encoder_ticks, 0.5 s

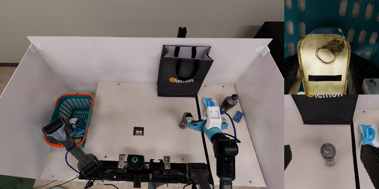R joints 0 42 -67 1 69 0, 210 -277 487, 77 4 -63, 4 -100 -1, 92. L joints 41 120 -51 -2 26 36, 219 486 38, -1 -1 -100, 12 -99 1, 52. Camera -114 -15 1198, 52 3 -85, 3 -100 -1
2048,2520,1282,2064,2839,2053,92,2517,3411,1470,2027,2343,2460,52

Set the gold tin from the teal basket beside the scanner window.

2048,2520,1282,2064,2839,2053,92,2515,3395,1474,2032,2363,2459,11
